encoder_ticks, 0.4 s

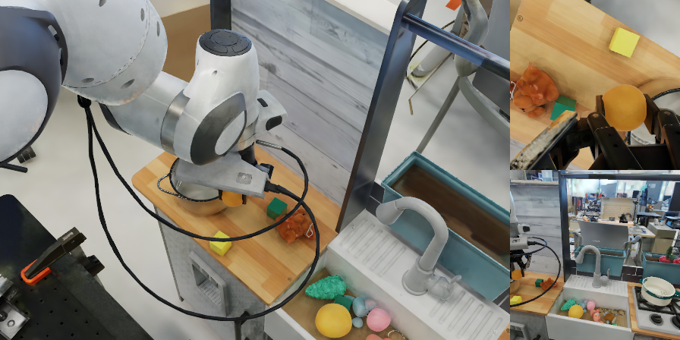R joints 0 47 5 -108 -13 153 -17, 603 60 268, -2 -3 -100, -53 85 -2, 39. Camera 255 -349 1078, 41 42 -81, 71 -70 0
2046,2577,2108,825,1903,3789,1858,39

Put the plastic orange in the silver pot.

2067,2591,2139,863,1829,3731,1718,0
